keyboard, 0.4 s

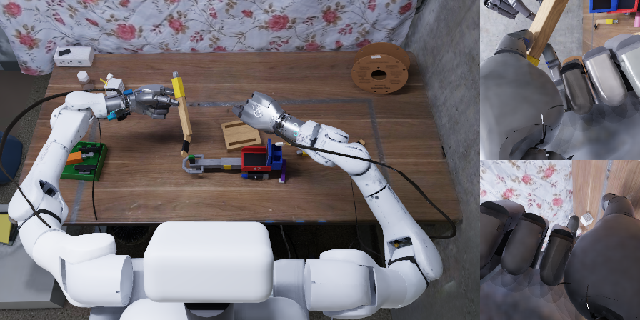R 25 949 694, -9 70 70, 72 54 -45, 36, tips -56 -140 236, -53 -185 235, -23 -145 131, -4 -146 130, 13 -153 123. L -174 948 731, 83 -17 -53, 48 69 54, 14, tips -56 161 215, -58 184 215, -29 158 121, -10 158 117, 5 162 110. Camera 1252, 0 87 50, 100 0 0

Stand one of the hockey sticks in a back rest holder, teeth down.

R> d6 r2 s25 k8 q1 j14 z8 thumb -1 2 0 index -1 -3 1 L> a21 r13 s17 k10 q3 l12 x14
